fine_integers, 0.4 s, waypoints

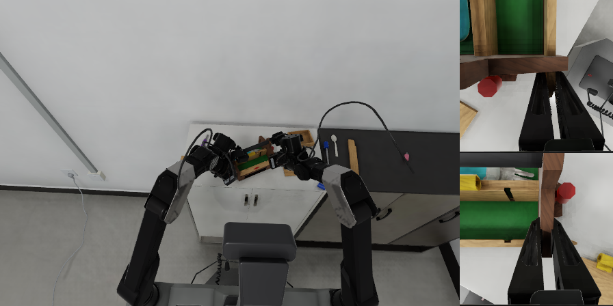R 489 -104 76, 65 33 -68, 45 -89 0, 10. L 399 47 62, 23 -43 -87, -89 -46 0, 7. Camera -84 50 927, 56 2 -83, 3 -100 0
48915,-10415,7551,-26491,-6358,-11526,994,39945,4713,6152,24035,-14641,6245,693

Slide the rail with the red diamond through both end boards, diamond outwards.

48740,-10500,6961,-26748,-6420,-11059,0,39851,5124,5639,23830,-14494,6508,476
